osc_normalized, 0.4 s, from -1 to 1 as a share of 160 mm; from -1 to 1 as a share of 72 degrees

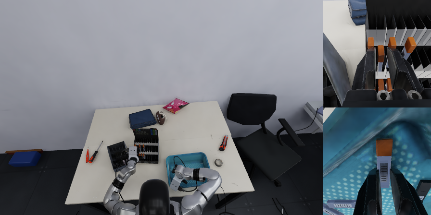R 199 -135 16, -1 0 -100, 57 82 -1, 15. L 399 138 122, 93 -9 -35, -10 -100 0, 15. Camera -92 -32 1077, 67 -2 -75, -7 -100 -3

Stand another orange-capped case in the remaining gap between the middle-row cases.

[0.061, 0.049, 0.243, 0.029, -0.004, -0.064, 1.00, -0.100, 0.000, 0.101, -0.007, 0.000, -0.002, 0.61]
